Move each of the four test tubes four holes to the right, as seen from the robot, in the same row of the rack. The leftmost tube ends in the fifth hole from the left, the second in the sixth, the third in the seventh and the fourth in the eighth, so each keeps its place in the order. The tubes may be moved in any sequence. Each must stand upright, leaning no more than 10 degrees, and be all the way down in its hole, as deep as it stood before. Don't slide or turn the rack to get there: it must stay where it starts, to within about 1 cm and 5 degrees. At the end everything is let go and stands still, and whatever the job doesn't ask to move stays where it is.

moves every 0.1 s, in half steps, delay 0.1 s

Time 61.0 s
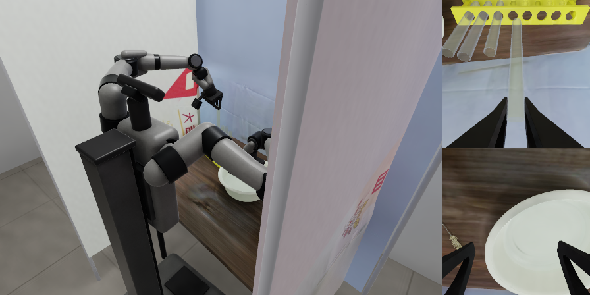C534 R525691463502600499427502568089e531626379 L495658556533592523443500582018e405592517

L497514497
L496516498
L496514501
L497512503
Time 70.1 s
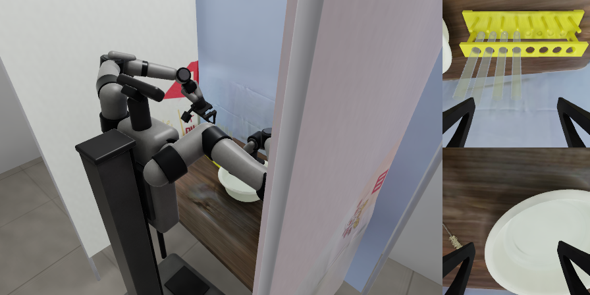C534 R525691463502600499427502568089e531626379 L483669546533591523443500582088e392592515

hold
hold
hold
hold
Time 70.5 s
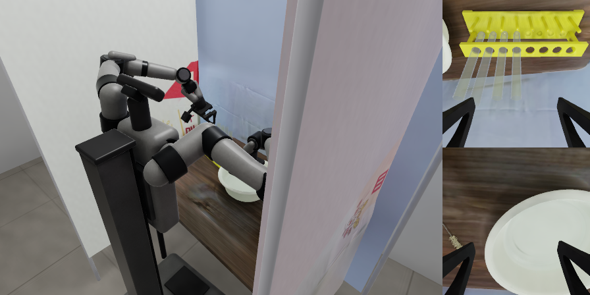C534 R525691463502600499427502568089e531626379 L483669546533591523443500582088e392592515

done
